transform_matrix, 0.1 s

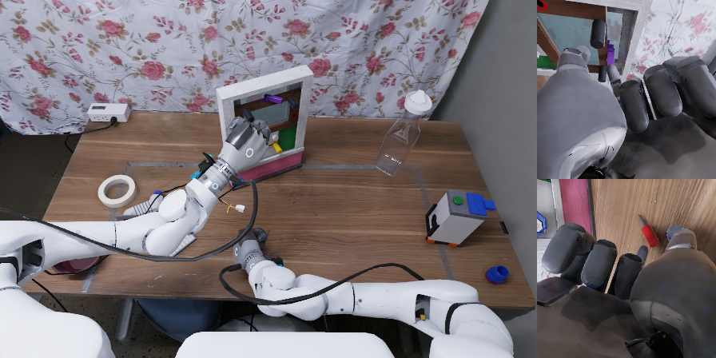R 413 23 47, 51 -49 -71, -69 -72 1, 35, tips -41 -145 233, -37 -189 235, -13 -144 135, 8 -147 132, 29 -154 129. L 610 57 334, 96 16 -24, 28 -65 71, 30, tips -60 146 225, -60 185 225, -25 147 126, -5 153 128, 13 161 121. Camera -9 17 968, 59 -1 -81, 1 -100 2
right matrix: 0.517 -0.689 0.508 0.413 -0.487 -0.725 -0.488 0.023 0.704 0.005 -0.710 0.047; gripper: 0.035; thumb: -0.041 -0.145 0.233; index: -0.037 -0.189 0.235; middle: -0.013 -0.144 0.135; ring: 0.008 -0.147 0.132; little: 0.029 -0.154 0.129
left matrix: 0.037 0.285 0.958 0.610 0.746 -0.646 0.163 0.057 0.665 0.708 -0.236 0.334; gripper: 0.030; thumb: -0.060 0.146 0.225; index: -0.060 0.185 0.225; middle: -0.025 0.147 0.126; ring: -0.005 0.153 0.128; little: 0.013 0.161 0.121

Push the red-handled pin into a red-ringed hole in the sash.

right matrix: 0.502 -0.684 0.530 0.415 -0.465 -0.730 -0.501 0.040 0.729 0.006 -0.684 0.047; gripper: 0.038; thumb: -0.041 -0.146 0.233; index: -0.037 -0.188 0.235; middle: -0.013 -0.144 0.134
left matrix: 0.037 0.286 0.958 0.610 0.746 -0.646 0.164 0.057 0.665 0.708 -0.237 0.334; gripper: 0.032; index: -0.060 0.184 0.225
